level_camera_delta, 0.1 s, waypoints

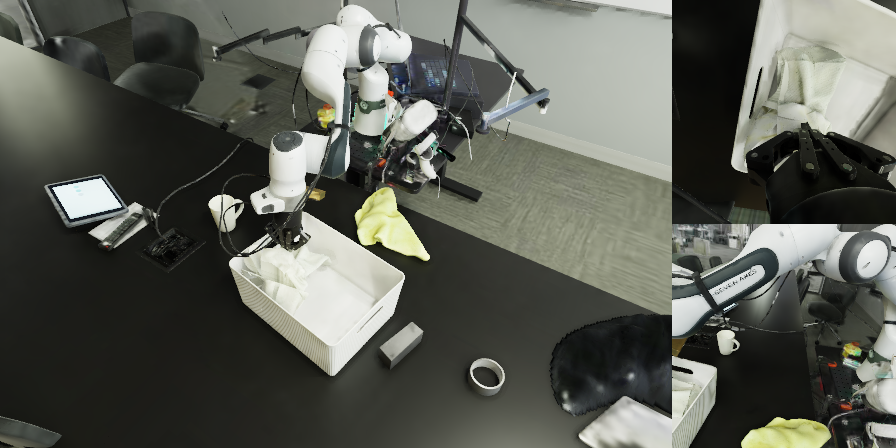R -135 895 825, -7 99 -9, 91 3 -40, 1. Camera 1061, 0 69 72, 100 0 0

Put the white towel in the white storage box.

R503510491500499498499
